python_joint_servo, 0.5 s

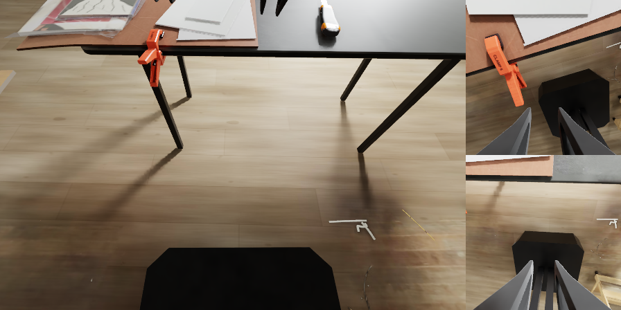R joints -102 16 93 -82 -113 -66 80, 617 -43 140, 1 11 -99, 0 -99 -11, 24. L joints 103 -25 -103 68 109 24 -86, 677 152 134, -2 -5 -100, -30 -95 5, 30. Torso joints 200. Base. Camera 218 24 317, 51 0 -86, 0 -100 0
right.servo_j([-1.774, 0.281, 1.627, -1.435, -1.964, -1.144, 1.392])
right.gripper.move(0.024)
left.servo_j([1.806, -0.429, -1.804, 1.189, 1.897, 0.425, -1.508])
left.gripper.move(0.030)
torso.move(0.200)
base.move(0.000, 0.000, 0.000)

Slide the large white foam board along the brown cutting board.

base.move(0.024, 0.003, 0.000)
